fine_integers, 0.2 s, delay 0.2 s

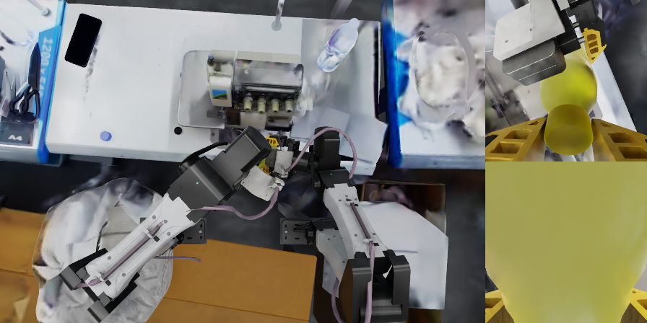R 233 -60 405, 23 88 -42, 96 -12 26, 58. L 206 -17 524, 22 -31 -93, -80 49 -35, 30. Camera 161 -9 1166, 7 1 -100, 0 -100 -1
23284,-6039,40509,-15800,-16472,-12649,5834,20605,-1696,52362,-14569,26713,-5926,2985

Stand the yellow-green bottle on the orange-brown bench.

23289,-6044,40502,-15802,-16481,-12652,1800,20584,-1883,51960,-11406,27752,-5722,0
